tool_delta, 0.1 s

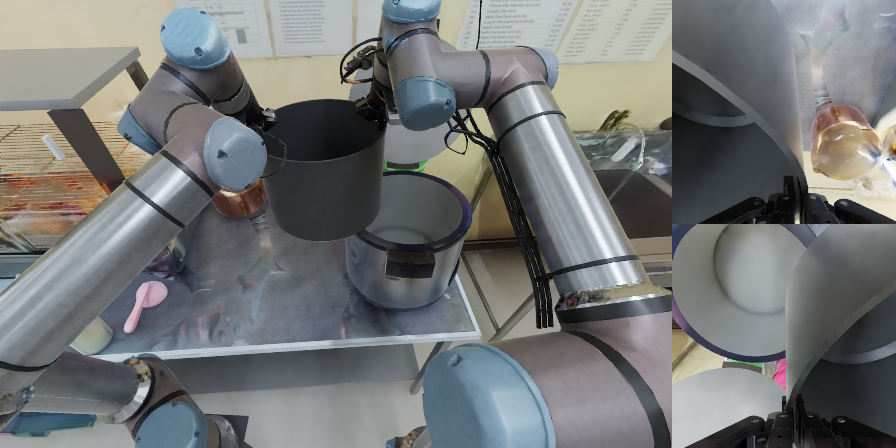R 104 338 650, 1 85 53, -100 5 -7, 5. L -187 351 630, -1 78 63, -100 5 -7, 5. Camera 916, 0 72 69, 100 0 0

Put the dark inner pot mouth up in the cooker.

R498477502500499500495 L498478502500500500495
